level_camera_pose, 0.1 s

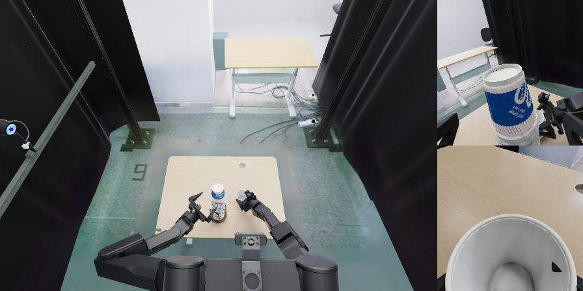R 116 1350 648, -56 43 71, 79 1 62, 70. L -72 1064 494, 66 0 75, 73 20 -65, 98. Camera 1416, -2 78 62, 100 2 0
R529838412444543571579501562070 L482766373566500575573520435098

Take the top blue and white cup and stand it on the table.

R529839412444543571578500562068 L481766376566501575574514434100
